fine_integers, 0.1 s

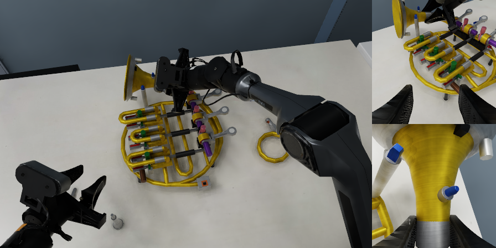R 550 2 105, 55 54 -64, 83 -26 50, 30. L 259 179 194, 74 -52 -43, -58 -82 0, 46. Camera -5 37 736, 54 -9 -83, -17 -99 0
55031,159,10482,-20878,-18937,-13219,3041,25947,17899,19438,23042,-7270,14447,4603

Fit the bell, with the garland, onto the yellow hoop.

54925,-274,10285,-20902,-18960,-13120,0,25942,17890,19451,23038,-7253,14443,4602
